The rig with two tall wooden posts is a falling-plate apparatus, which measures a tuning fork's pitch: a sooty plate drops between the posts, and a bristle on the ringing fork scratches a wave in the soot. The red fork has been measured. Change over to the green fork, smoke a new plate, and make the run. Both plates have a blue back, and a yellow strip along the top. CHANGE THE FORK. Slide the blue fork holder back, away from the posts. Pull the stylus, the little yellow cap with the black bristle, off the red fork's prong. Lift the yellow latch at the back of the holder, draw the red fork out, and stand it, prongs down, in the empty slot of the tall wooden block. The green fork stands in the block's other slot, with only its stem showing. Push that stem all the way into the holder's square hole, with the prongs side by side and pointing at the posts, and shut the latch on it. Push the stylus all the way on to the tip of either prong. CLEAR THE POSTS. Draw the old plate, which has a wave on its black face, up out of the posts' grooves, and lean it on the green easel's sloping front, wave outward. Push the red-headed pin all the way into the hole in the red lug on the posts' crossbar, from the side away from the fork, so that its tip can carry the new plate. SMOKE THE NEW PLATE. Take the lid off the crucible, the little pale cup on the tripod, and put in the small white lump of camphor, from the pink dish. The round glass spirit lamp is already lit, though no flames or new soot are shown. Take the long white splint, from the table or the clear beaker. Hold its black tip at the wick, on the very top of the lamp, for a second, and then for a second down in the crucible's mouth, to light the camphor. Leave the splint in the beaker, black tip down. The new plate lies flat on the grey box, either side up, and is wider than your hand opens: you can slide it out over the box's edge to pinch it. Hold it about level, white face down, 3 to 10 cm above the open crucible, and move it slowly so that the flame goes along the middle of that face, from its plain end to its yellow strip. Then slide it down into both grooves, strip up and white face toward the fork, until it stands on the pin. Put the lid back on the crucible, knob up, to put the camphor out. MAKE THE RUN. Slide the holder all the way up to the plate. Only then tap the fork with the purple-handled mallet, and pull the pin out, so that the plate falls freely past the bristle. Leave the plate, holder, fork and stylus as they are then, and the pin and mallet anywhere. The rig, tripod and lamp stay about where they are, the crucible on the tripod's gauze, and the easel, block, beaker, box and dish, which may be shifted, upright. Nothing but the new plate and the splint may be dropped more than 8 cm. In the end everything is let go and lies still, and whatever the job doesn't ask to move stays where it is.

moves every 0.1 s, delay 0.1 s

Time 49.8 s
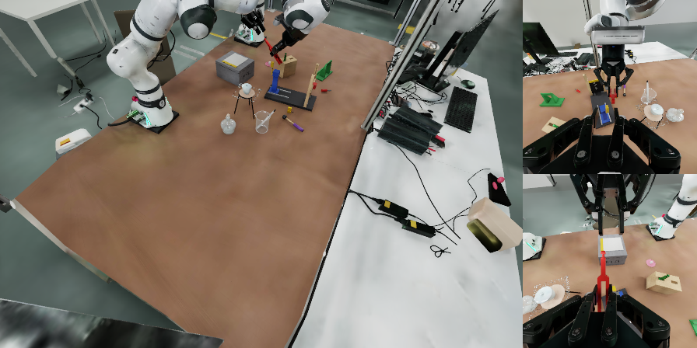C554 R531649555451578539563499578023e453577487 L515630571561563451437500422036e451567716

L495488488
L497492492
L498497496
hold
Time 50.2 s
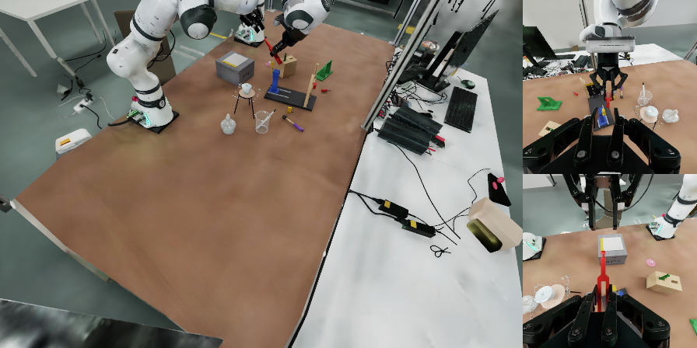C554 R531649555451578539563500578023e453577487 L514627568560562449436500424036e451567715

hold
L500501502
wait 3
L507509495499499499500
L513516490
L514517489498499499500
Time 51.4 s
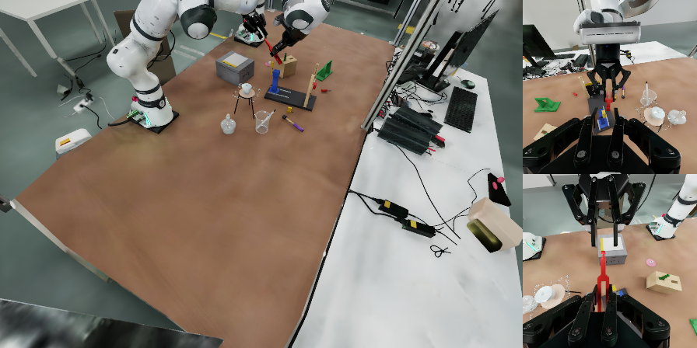C554 R531649555452578539563500578023e453577487 L519635565561562450436502424036e451568708

L508505489496499499500
L507504490496499499500
L507503491496499499500
L506504491496499499500
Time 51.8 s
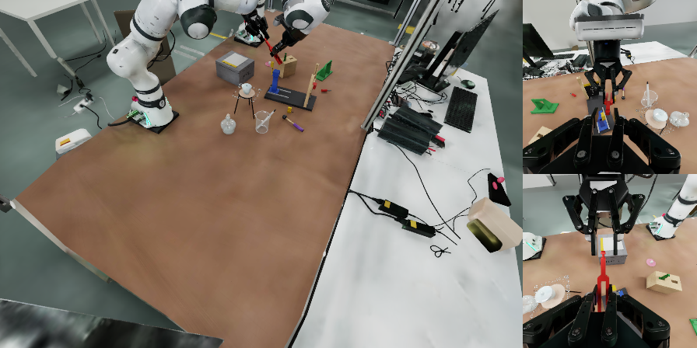C554 R531650555452578539562500578023e453577487 L521637563561562450435502424036e452569705

L505503492496499499500
L505502493497499499500
L505502493497498499500
L504501494497498499500
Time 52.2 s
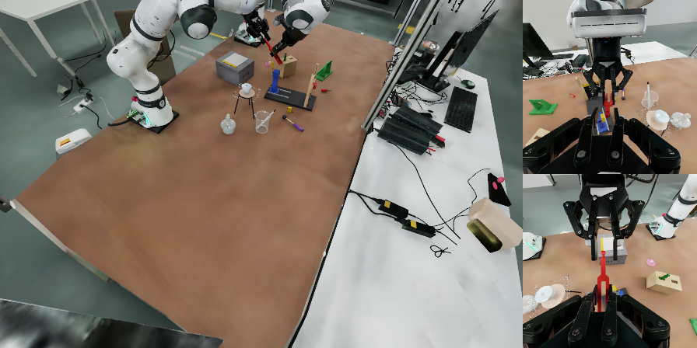C554 R531649555452578539562500578023e453577487 L523638562561562450435502424036e452569703

L502500495497499499500
L502500496496499499500
L501499496496499499500
L501500496497499499500
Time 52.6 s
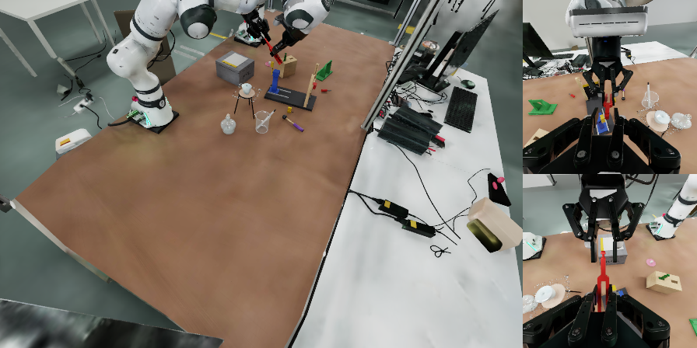C554 R531649555452578539562500578023e453577487 L523638562561562450435502424036e452569703

L502500497497499499500
L502500497497499499500
L502499498498499498500
L503499499
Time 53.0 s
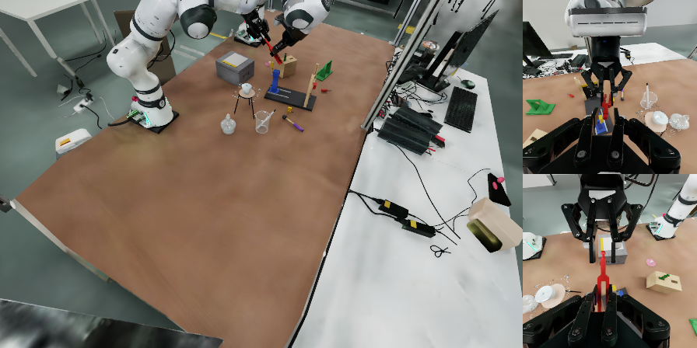C554 R531649555452578539562500578023e453577487 L523638561560561449435500424036e452570702

L502499500
L502498500
L502498500
hold
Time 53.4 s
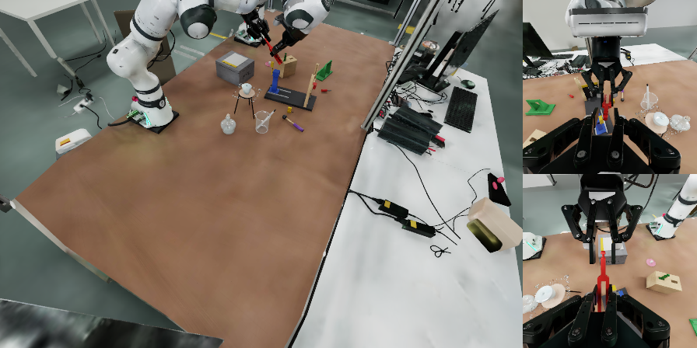C554 R531649555452578539562500578023e453577487 L523638561562560449436501423036e451571702

hold
hold
hold
hold
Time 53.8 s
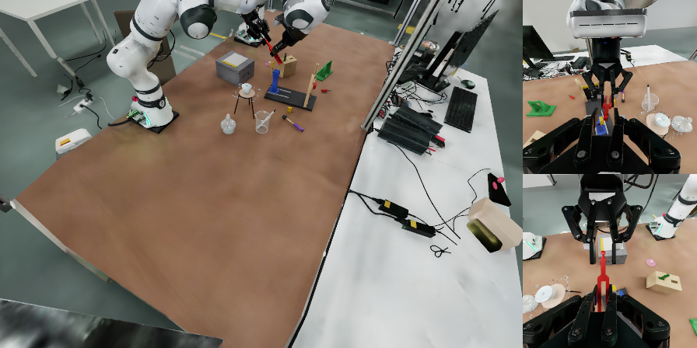C554 R531649555452578539562500578023e453577487 L523638561562559449436501423036e450572702

hold
L500499500500500501464
L499499500500500501464
L499500500500500501465
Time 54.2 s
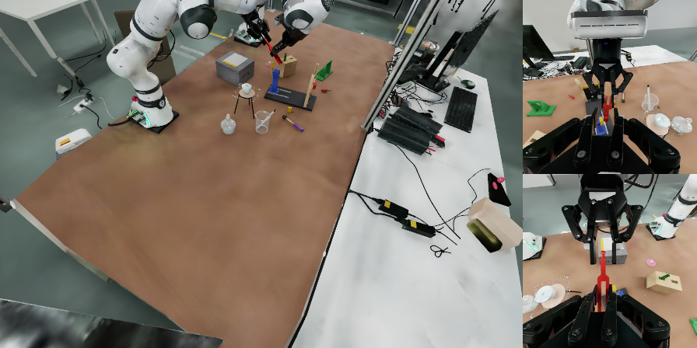C554 R531649555452578539562500578023e453577487 L523638561562559449436500423019e450572702

L499500501500500501481
L499501501500500501490
L499501501500500501490
L499501501500500501490
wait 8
R500500500500500500535
